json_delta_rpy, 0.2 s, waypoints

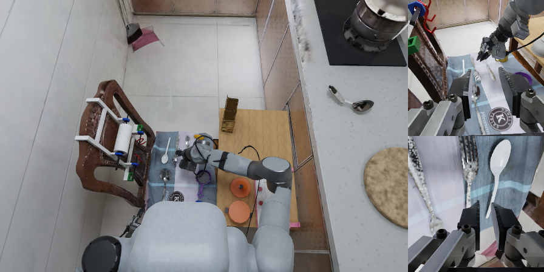R 510 129 90, 32 48 -82, -1 86 50, 16. L 181 195 329, 91 -19 -37, -21 -98 0, 28. Camera 28 -34 1420, 41 2 -91, 5 -100 1

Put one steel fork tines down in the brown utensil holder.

{"right": {"position": {"x": 3.9, "y": -0.9, "z": -7.9}, "rotation": {"roll": -2.1, "pitch": -0.2, "yaw": -1.5}, "grip": 0.17}, "left": {"position": {"x": 0.1, "y": 0.2, "z": -0.1}}}
